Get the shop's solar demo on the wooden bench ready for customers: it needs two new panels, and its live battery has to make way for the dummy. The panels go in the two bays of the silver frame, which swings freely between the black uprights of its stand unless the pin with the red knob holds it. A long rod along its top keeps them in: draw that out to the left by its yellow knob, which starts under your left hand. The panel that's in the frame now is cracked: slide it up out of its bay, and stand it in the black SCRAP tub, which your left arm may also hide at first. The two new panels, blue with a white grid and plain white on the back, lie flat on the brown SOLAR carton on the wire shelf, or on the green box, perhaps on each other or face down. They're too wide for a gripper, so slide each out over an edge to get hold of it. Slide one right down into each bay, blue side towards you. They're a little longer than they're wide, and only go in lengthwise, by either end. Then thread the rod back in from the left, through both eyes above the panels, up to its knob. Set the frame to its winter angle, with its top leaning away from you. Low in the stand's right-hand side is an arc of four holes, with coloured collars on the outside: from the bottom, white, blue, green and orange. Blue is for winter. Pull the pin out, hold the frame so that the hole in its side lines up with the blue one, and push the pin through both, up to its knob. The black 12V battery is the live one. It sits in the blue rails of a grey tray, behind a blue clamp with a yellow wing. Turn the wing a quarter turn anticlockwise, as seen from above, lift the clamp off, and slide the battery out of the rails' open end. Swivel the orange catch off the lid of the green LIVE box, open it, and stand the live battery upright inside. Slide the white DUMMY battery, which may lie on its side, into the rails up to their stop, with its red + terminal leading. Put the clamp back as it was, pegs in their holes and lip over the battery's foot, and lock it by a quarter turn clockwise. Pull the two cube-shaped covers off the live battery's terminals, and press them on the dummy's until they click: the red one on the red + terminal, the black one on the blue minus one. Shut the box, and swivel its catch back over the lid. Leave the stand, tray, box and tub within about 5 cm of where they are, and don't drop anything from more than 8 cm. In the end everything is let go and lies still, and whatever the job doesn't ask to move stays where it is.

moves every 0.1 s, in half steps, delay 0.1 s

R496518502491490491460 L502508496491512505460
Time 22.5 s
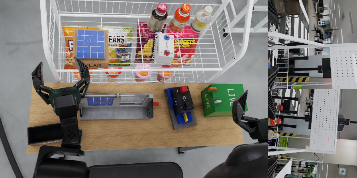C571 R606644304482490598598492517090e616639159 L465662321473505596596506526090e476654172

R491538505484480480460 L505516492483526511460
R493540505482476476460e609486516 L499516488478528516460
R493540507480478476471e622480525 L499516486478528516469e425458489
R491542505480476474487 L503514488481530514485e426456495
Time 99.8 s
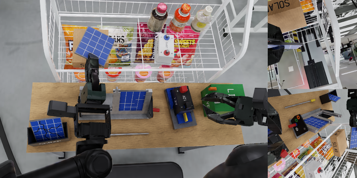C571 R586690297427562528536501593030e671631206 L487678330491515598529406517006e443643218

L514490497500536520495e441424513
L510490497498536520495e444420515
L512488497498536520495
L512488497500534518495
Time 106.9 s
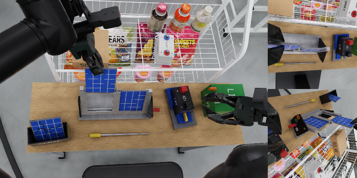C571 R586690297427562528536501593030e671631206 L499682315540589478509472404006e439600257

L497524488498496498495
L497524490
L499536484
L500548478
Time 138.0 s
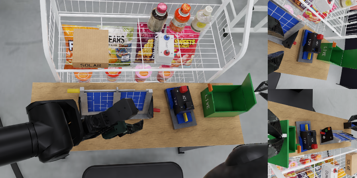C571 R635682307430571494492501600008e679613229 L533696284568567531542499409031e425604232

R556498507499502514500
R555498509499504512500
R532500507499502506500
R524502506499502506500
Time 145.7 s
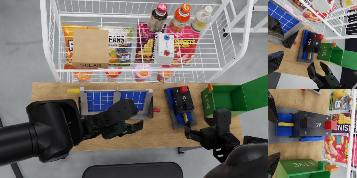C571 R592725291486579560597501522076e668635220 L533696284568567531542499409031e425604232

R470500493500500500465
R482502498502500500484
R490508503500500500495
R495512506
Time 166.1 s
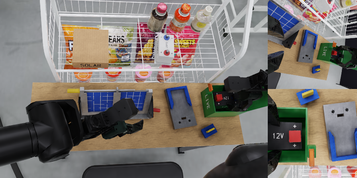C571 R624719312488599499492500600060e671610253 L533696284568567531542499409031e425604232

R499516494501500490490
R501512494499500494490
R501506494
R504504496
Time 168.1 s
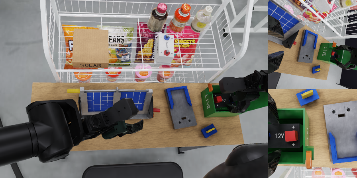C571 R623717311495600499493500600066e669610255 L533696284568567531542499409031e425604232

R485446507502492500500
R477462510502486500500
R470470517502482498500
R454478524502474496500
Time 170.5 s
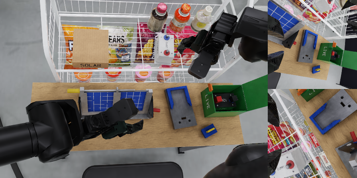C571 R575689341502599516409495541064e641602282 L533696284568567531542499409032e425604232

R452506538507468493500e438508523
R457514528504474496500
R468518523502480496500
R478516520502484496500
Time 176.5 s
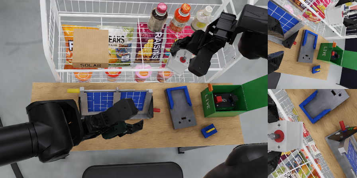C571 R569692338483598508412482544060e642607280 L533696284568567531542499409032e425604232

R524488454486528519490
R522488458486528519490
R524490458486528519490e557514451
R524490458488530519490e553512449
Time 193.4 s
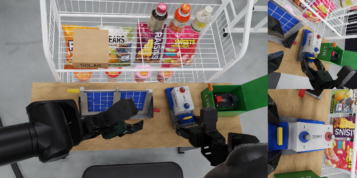C571 R584730293487579559598500522060e663635240 L533696284568567531542499409032e425604232

R501502508
R501500506
R502500504
R502500504
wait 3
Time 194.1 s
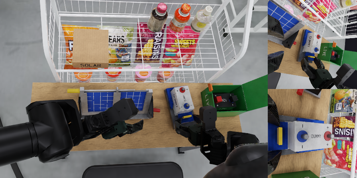C571 R584731294487579560598499522060e662636240 L533696284568567531542499409032e425604232

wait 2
R500502502502502500490
R500504504504504502490
R502510500
R502514498
R500514498
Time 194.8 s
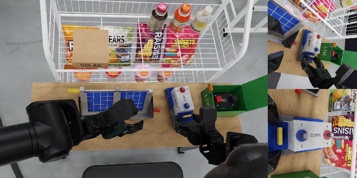C571 R584732295487578561598500520060e662636240 L533696284568567531542499409032e425604232

R500516498
R500516498
R502520498
R502510498
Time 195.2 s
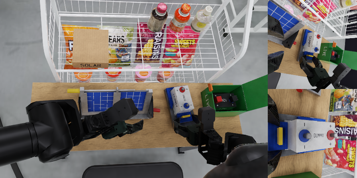C571 R584734295487578561598500520060e661638240 L533696284568567531542499409032e425604232

R502504498
hold
hold
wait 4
R500502500500500500514
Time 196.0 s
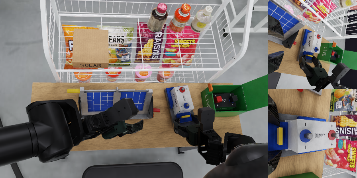C571 R584735295487578561598500520060e660638240 L533696284568567531542499409032e425604232

R500500502500502500511
R503488494498500500509
R499474484
R501474488
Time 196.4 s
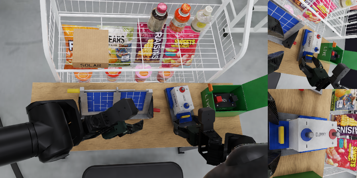C571 R585735294488578561598500520070e661638239 L533696284568567531542499409032e425604232

R501482494
R508490499500498500500
R512494501
R524496506
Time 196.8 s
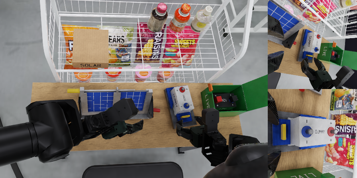C571 R587732293488579561598500520070e663635239 L533696284568567531542499409032e425604232

R533498511
R517498516
R494496518
R484496521
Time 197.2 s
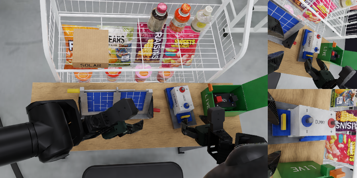C571 R591732295488579560598500520070e665633238 L533696284568567531542499409032e425604232

R486496523
R490496527
R491494529
R479494512
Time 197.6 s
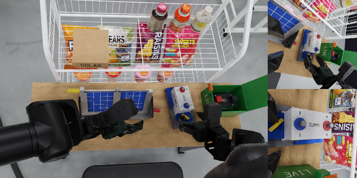C571 R589733298487579560598500521070e663634240 L533696284568567531542499409032e425604232

R462496497
R451498484
R456500480
R473500486e489516491
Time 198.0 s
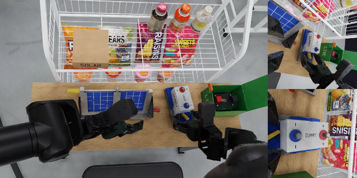C571 R582732298488578561598500520070e660637241 L533696284568567531542499409032e425604232

R483500484e495512488
R490498481
R484496478
R486496479
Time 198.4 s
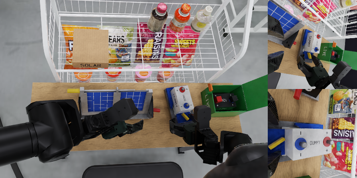C571 R580732295488579561598499520070e659639240 L533696284568567531542499409032e425604232

R487498483
R487498489
R485496491
R485496491
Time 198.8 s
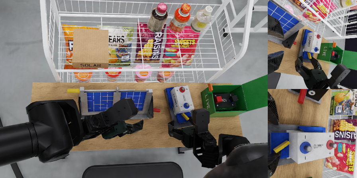C571 R578732292488579561598499520070e658640239 L533696284568567531542499409032e425604232

R487496491
R487496493
R488496497
R490496497
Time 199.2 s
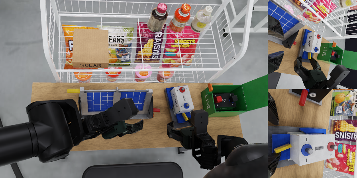C571 R577732291488579561598499520070e658641239 L533696284568567531542499409032e425604232

R498496498
R504496500
hold
hold
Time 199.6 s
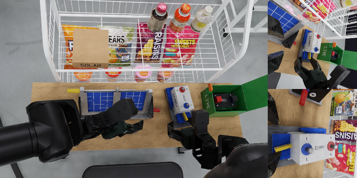C571 R578732291488579561598499520070e658641239 L533696284568567531542499409032e425604232

R494496499
R494496499
hold
hold
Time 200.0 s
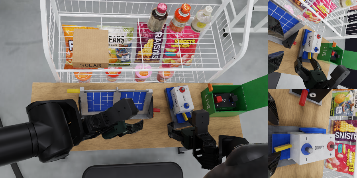C571 R578732291488579561598500520070e658640239 L533696284568567531542499409032e425604232

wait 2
R494500499
R490500499
R490500499
R492502499
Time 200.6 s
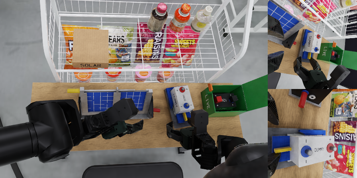C571 R577732291487578561598500520070e658641239 L533696284568567531542499409032e425604232

R494502499
R496500500
R502500500
R508500501
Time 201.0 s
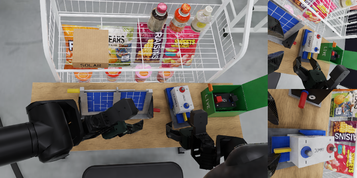C571 R576732291488578561598500520071e657641239 L533696284568567531542499409032e425604232

R508500501
R506500503
hold
hold
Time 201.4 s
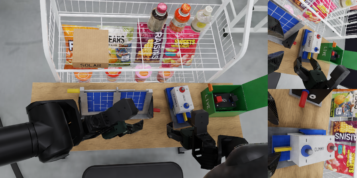C571 R577732291487579561598500521071e658641239 L533696284568567531542499409032e425604232

hold
R512490497
R521482492498502500500
R519482492
R509482495
R506470497
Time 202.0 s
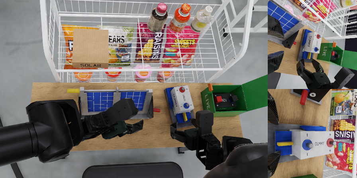C571 R580729290487579560598500520071e661638238 L533696284568567531542499409032e425604232

R506458497
R508450501500494500500
R512450501498488498500
R523458512497478494500
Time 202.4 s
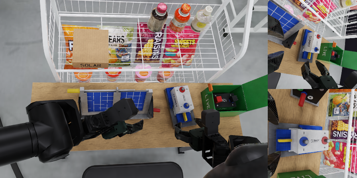C571 R582721289486580559597500523071e665632238 L533696284568567531542499409032e425604232

R526468518495468491500
R534478527495464490500
R532484527495464490500
R534486529495464490500
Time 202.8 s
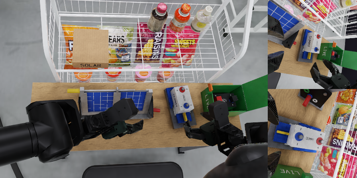C571 R586716291479583552591497542071e671622241 L533696284568567531542499409032e425604232

R534488527493464489500
R539490532495466488500
R539490532495466488500
R538490529495464488500
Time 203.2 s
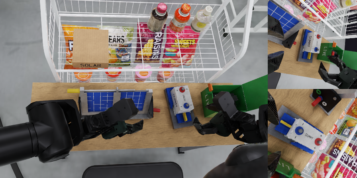C571 R592714295472587540575494566071e674614243 L533696284568567531542499409032e425604232

R538490529495464490500e503486506
R540492528493466489500e501490506
R540494526493468487500
R538492527495466488500
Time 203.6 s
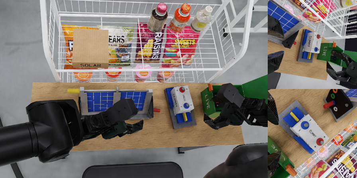C571 R599713299469591527554493584071e675610245 L533696284568567531542499409032e425604232

R534492525493464489500
R536494523493466489500
R536492525493466489500
R523496516497480494500
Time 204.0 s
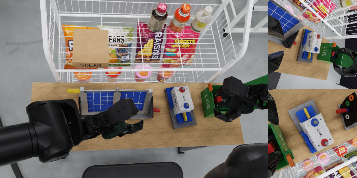C571 R607711304472595512525495597071e674607248 L533696284568567531542499409032e425604232

R519498516499484494500
R523498512495478491500
R522496518497478494500
R513498511498488496500
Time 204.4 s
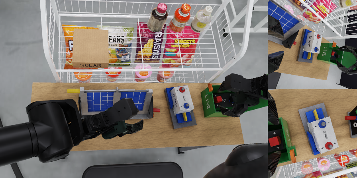C571 R611709307475597505509497600071e674606250 L533696284568567531542499409032e425604232

R513500507498492496500
R511498509498488496500
R515498511498488496500
R513500511498488496500
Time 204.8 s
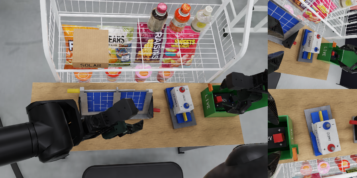C571 R613709309477597502501498600071e673605251 L533696284568567531542499409032e425604232

R515500511496488496500
R511500509498490498500
R507500507
R506502501
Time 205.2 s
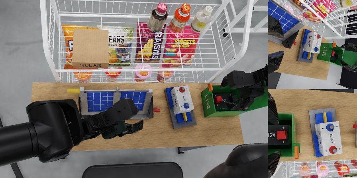C571 R615709310479598499493500600071e672605252 L533696284568567531542499409032e425604232

R506500501
R504500500
hold
hold
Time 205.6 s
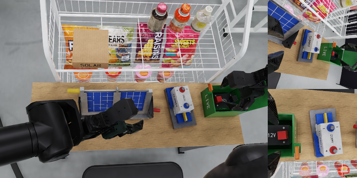C571 R615709310479598499493500600071e672605252 L533696284568567531542499409032e425604232

hold
R502518502500500498469
R502534502500500498469
R498538496498498500476
R500522496498498500491
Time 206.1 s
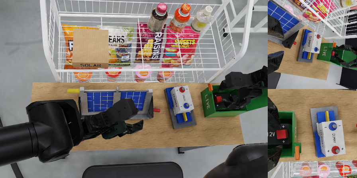C571 R616711311480598499493499600049e672606253 L533696284568567531542499409032e425604232

R500518498
R498520498
R498520496
R500518498
